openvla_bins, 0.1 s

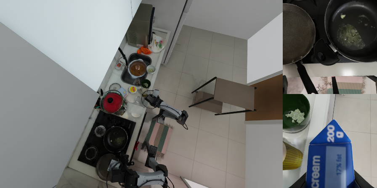R 141 15 1100, 12 -40 91, 98 18 -5, 37. L -174 530 785, -45 11 89, 33 -90 27, 98. Camera 1222, 0 -30 -95

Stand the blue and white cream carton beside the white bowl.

132 109 130 128 128 134 69 128 128 128 128 128 128 255
